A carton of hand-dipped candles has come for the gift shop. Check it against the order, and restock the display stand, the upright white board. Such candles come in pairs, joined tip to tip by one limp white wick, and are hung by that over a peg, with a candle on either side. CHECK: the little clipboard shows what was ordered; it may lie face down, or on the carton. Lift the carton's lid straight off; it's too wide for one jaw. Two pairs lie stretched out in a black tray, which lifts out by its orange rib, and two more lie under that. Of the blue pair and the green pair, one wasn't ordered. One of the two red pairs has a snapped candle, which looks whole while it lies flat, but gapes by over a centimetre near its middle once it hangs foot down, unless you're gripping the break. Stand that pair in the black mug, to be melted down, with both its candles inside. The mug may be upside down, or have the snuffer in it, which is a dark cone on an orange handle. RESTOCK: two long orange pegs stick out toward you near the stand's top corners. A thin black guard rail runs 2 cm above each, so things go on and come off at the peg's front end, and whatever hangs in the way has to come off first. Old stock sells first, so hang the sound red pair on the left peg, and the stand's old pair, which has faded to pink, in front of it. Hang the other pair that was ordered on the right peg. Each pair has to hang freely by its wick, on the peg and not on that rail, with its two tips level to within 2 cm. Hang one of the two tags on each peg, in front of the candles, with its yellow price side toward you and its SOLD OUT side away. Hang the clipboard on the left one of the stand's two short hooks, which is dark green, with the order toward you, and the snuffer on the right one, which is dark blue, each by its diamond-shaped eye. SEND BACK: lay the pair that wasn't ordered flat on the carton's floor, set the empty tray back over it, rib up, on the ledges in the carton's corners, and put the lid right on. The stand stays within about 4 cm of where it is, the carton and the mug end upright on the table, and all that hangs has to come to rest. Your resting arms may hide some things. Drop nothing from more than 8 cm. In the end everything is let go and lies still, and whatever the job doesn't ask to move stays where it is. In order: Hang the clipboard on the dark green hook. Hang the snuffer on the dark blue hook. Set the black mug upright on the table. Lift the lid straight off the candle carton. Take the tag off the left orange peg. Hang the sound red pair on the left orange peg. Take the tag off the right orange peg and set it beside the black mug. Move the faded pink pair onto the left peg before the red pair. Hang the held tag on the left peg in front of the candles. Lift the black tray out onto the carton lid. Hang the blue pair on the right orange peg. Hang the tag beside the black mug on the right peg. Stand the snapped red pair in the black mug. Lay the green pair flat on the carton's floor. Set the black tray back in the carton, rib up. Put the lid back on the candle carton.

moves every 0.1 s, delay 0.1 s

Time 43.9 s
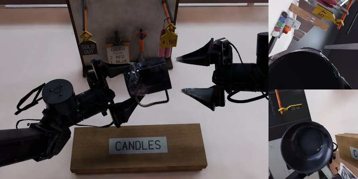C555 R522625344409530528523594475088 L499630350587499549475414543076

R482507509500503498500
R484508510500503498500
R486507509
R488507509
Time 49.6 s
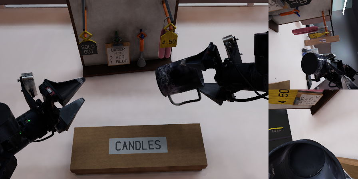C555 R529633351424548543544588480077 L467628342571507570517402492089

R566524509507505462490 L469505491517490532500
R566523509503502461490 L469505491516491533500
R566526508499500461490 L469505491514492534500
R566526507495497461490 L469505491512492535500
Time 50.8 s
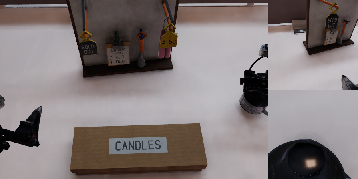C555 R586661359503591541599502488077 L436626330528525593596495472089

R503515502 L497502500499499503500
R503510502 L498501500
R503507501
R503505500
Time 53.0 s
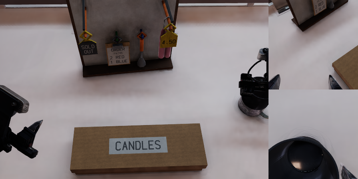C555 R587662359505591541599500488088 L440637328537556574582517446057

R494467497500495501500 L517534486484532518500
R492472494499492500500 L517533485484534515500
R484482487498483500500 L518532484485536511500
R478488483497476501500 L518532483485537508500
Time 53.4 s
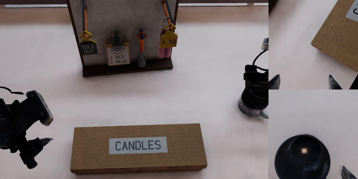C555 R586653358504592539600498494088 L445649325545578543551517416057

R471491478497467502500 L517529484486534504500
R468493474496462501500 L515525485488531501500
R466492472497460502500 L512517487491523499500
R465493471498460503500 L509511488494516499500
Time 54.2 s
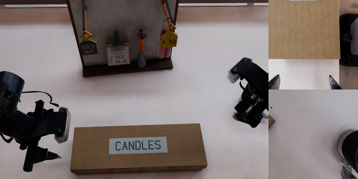C555 R566653340474594520568504573088 L451662320551586503503501400057

R463512470505460510500 L503500495
R463512471507461512500 L503500495
R467510475508465512500 L502500495
R470507479508469512500 L501500497
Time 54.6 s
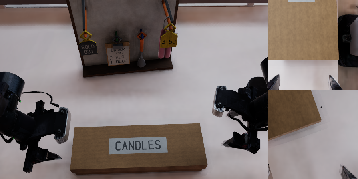C555 R554661328458591505526507596088 L452662319552585502503500400057

R477503486507477510500 L501500498
R482500490505484508500
R489497495503492506500
R491495498502497505500
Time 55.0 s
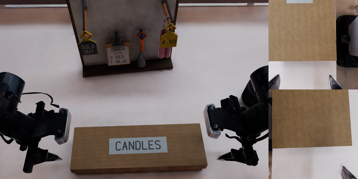C555 R548664323451587498500502600088 L452662319552585501502500400057

R494494500501499504500
R494494500501499504500
R494494500501499504500
R494494500501500504500
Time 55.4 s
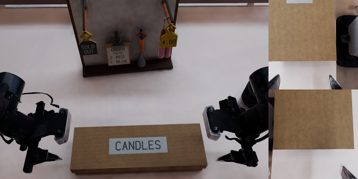C555 R547664323450587498498502600088 L452662319552585501502500400057

R496495500
R497496500
R498498500
hold
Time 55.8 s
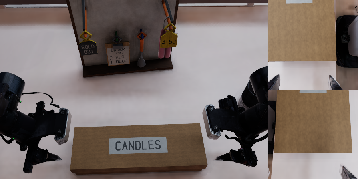C555 R546663323448585498498501600088 L452662318552585501502500400057

hold
hold
R500504500500500500468 L501504500
R499508500500500500468 L502508500
R497516500500500500480 L504516502
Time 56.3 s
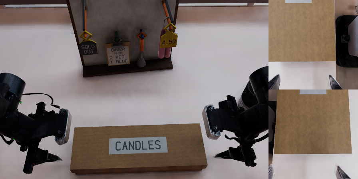C555 R546663323448585499498500600068 L452662318552585500502499400057

R496522500 L505521503
R494521501 L506519504
R493516501 L507514504
R494510501 L506508504
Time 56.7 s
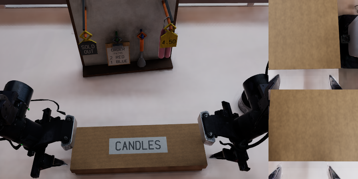C555 R544669323448585498497500600057 L454669318552585500502498400057

R496507501 L505505503
R498504501 L502502503
R498503500 L502501502
R498502499 L502501501
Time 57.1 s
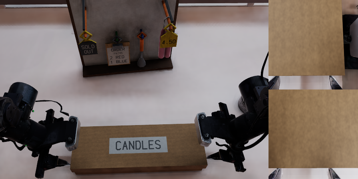C555 R543671323448585499498499600057 L455671319552586501502499400057

R498502500 L502501501
R498502499 L502500501
R498502499 L502500501
R498502500 L502500501
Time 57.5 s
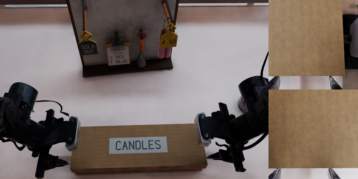C555 R543671323448586499498499600057 L455671319552586501503499400057

R498501499 L502500501
R498500499 L502499501
R498500500 L502499501
R498499500
R498499499
R498499500
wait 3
R498499499
R498498499 L502498500
R497497498 L502497500
R497490498 L502489499
R497482497 L502482498
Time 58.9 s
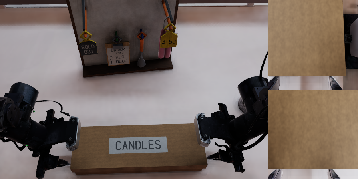C555 R543672323449586499498500600057 L455671319551586501503499400057

R497473501 L503473501
R497469504 L503469504
R496475517 L503474517
R496481528 L503480527
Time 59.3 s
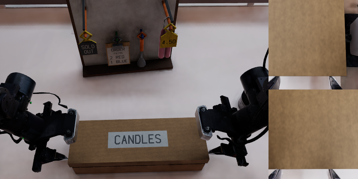C555 R543665324449586499498500600057 L455664320550587501503500400057

R495490519 L503490518
R496495519499499503500 L504494519499500497500
R495497528 L504496527499500497500
R495498534 L503497533500500497500
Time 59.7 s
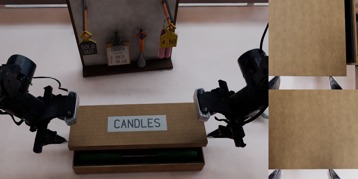C555 R542661333450587499498500600057 L455660329549587502503500400057

R494500533 L503499533499500497500
R494501533499500503500 L503501533499501497500
R494501529499500503500 L503501528499501497500
R494509523499499503500 L504509522499501496500
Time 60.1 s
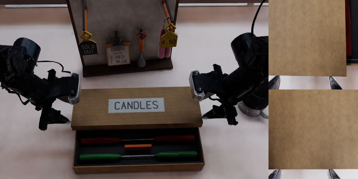C555 R542663349450587499498500600057 L454662345549587502503501400057

R494516519500499503500 L505515518499500496500
R494513512500499503500 L506512511499500496500
R494511507501500503500 L506510506500501496500
R494511504501500503500 L507510503501501496500
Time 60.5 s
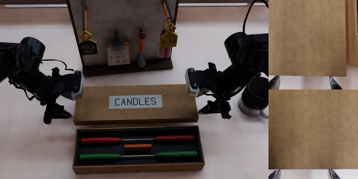C555 R541670355450587498498501600057 L454669352549587501503500400057

R494513503501499503500 L507513501500501496500
R493511502500499503500 L507510500500500496500
R493507501501499503500 L507507500500500496500
R493506500501499503500 L507504499500501496500
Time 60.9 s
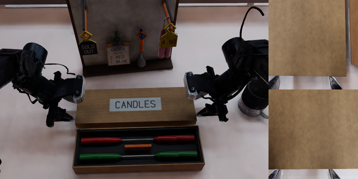C555 R541676356450587498498501600057 L454675352549587502503501400057

R493505500501499503500 L508504498499501496500
R493504500501499503500 L508503498499501496500
R493504500500499503500 L508503497499500496500
R493502500500499503500 L508502497499500496500
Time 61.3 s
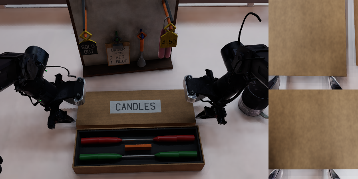C555 R541679356450587499498501600057 L454678353549587502503501400057

R493502499500499503500 L507502498499500496500
R493500499501499503500 L507500498499501496500
R493499499500499503500 L508499497499501496500
R493498500500499503500 L507498497499501496500
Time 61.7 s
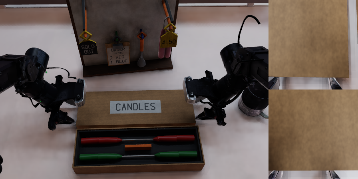C555 R541680356450587499498501600057 L454679353549587502504501400057

R492497499500499503500 L507497497499501496500
R492497499500499503500 L508497497499501497500
R492497500500499503500 L508497497499501497500
R492497500500499503500 L507497497499501497500
R493497499500499503500 L507497497499501497500
R493497499500499503500 L507497497499501497500
R492497500500499503500 L507497497499501497500
R492497499500499503500 L507497497499501497500
R493497499500499503500 L507497497499501497500
R497497500501499503500 L503497497499501497500
R501497500501499503500 L498497497499501497500
R505496500500499503500 L494496497499501497500
R509495500 L490496497
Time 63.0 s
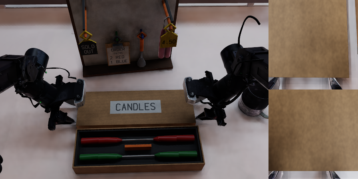C555 R541680356449586498498501600057 L454679353551586502503501400056

R512493500 L487494498
R515491501 L484492498
R516482501 L484483498500499503500
R515473500501500497500 L484473498500499504500
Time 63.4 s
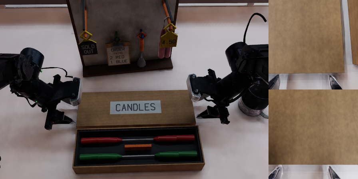C555 R543677356446584497498502600057 L453677352555584501502499400056

R512472499501500497500 L487470499500499504500
R510473499501500497500 L488474498500499504500
R510485499500500497500 L489487497499499504500
R510494499500501497500 L489495498499499504500
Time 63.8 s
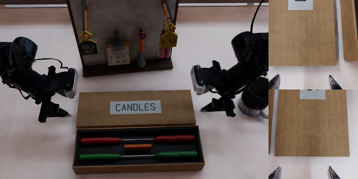C555 R543669356445584498498501600057 L452668352555583501502500400056

R510498500501501496500 L489499498499499504500
R510498500501500496500 L489500499500499504500
R510498501502500496500 L489500499500499504500
R510498501502500496500 L488500499500499505500
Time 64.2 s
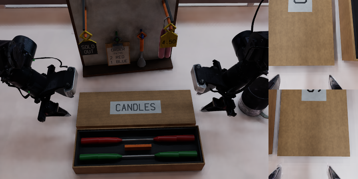C555 R544668356445584497498502600057 L452666352555583501502500400056

R509499501501501497500 L490500499500499504500
R506501500 L494500499500500503500
R503501500 L497500500
L498500500
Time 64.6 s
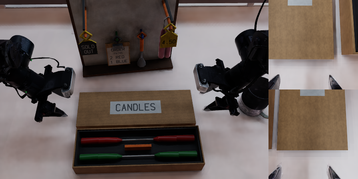C555 R546667356447585498499501600057 L450666352553585501503500400056

hold
hold
hold
R502496497501503499500 L501498501502498502512
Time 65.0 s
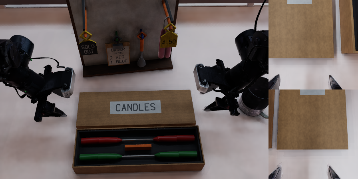C555 R546667356447585498499501600057 L450666352552585501502500400056

R503493495503506499500 L503495503504496505512
R506486492506514499500 L507490506510490509507
R508482491509521499500 L511487508514485511500
R511476490511527501500 L512483512519479511500
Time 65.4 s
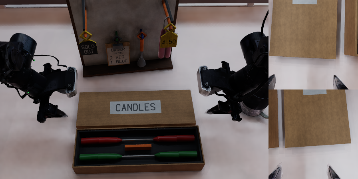C555 R548664352449586507509497600057 L451664352544589511509508401068

R512473489513531502500 L512480515523475510500
R513472488514533505500 L512479516525472505500
R513470489515533508500 L512478517526471500500
R513470490515532512500 L511478517527471494500
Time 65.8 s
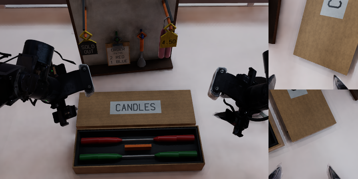C555 R552653343456581539544482588057 L457657354526585546533537413068

R513470491516531514500 L510476517528472490500
R512470490516529517500 L511475517528473485500
R513469490517528519500 L510474516528474482500
R513469490517525521500 L510474514527476479500
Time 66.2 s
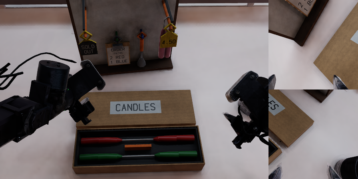C555 R557643336463563568576478561057 L461651359514563576562555444068

R513468490517524523500 L509473513526478476500
R511470492516520522500 L509473512526479473500
R510473493515517520500 L508476510525480472500
R508480496512512515500 L508477508524482470500
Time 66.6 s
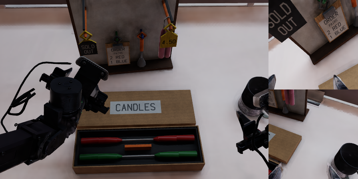C555 R562634329472540587593491535057 L465643362505535594586547479068

R506484498509508511500 L507477508523484468500
R503490501505504507500 L506479506520487470500
R502493503503502503500 L504482504518489473500
R501496504 L503486503514492479500
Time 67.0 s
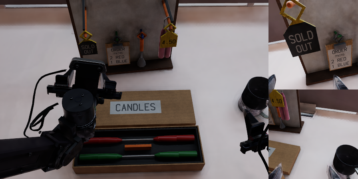C555 R563630328475529592597500526057 L468637365495511599599517503068

R501496504 L502488502510494484500
R501496504 L500492501506497491500
R501495503 L500496500504498495500
R501496502 L500498500502499498500
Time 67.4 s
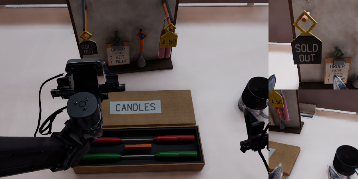C555 R563630328475529593597500526057 L468633365490502599599501510068

R500498501
hold
hold
hold
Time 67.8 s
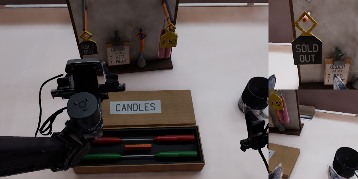C555 R563629328476527593597500525057 L468633365489502599599501511068

hold
hold
hold
L500500505501500499500
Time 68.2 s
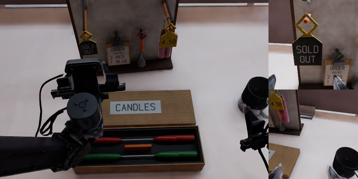C555 R563629328475527593597500526057 L468633365489501599599500511068

L500500509
L500499515501500499500
L499498520
L499499520
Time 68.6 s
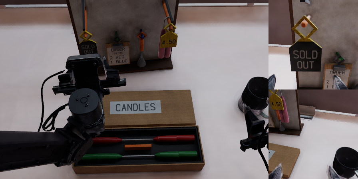C555 R563629328475527593597500526057 L469632369488499599599498512068

L498501518
L499503513
L500503509500501500500
L500502504
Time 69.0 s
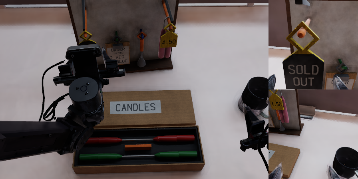C555 R563629328475527593597500526057 L468632375488499599599497512068

L501501502
hold
hold
hold
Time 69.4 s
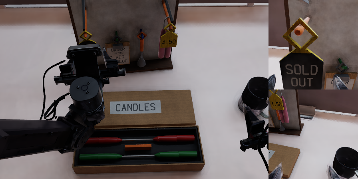C555 R563629328475527593597500526057 L468633376488499599599497511068

hold
R496503500498498498469 L500499500500500500460
R492506500495496495469 L500500500500500500460
R484514501490492489482 L499499499500500500460
R477520501486488484500 L499497498500500500460
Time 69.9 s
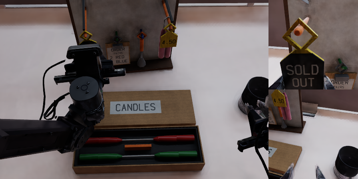C555 R562630328474530592596500528028 L468633376489499599599497511043

R471527500482484480500 L500496491499500500460
R467530499481481477500 L501496483499500500460
R467532498481479475500 L502497476
R468531497481477475500 L502499472
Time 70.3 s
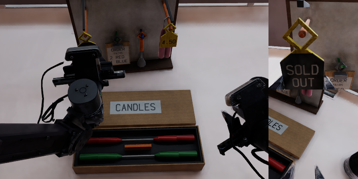C555 R551637330467554578587486547026 L468631374489499599599497511043

R470530497482476476500 L496497473500500500490
R471529496483475477500 L490496475501501500490
R471528495484473478500 L479496472501504500490
R472527495484472478500 L472495469500507501490
